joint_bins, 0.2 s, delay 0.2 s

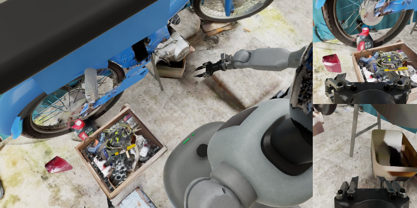R joints -37 26 -32 74 45 4 -23, 482 -343 161, 55 49 -68, 70 -71 6, 43. L joints 127 -59 -78 -101 -37 1 43, 235 520 315, 79 -20 -58, -25 -97 -1, 97. Camera 101 295 1281, 31 -25 -92, -63 -77 0

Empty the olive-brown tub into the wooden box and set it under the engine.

128 128 128 128 128 128 127 115 128 128 128 128 128 128 128 255
